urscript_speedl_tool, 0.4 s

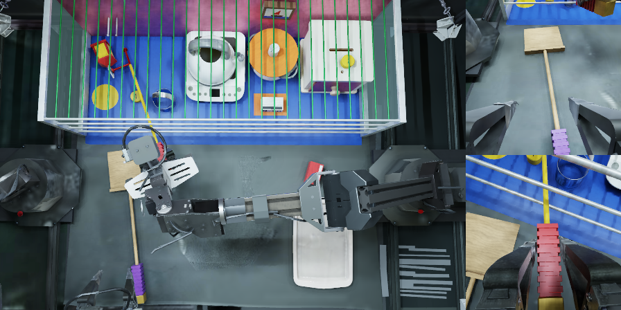R -158 765 73, -24 75 61, 93 -2 38, 23. L -248 741 -196, -3 58 81, 100 2 3, 53. Camera 853, 2 100 9, 100 -2 0

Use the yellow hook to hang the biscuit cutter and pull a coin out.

speedl(in_tool([-0.001, -0.012, 0.000, 0.06, 0.01, -0.02]), a=5) # right
rq_move(255) # right
speedl(in_tool([0.000, 0.000, 0.000, 0.00, 0.00, 0.00]), a=5) # left
rq_move(26) # left
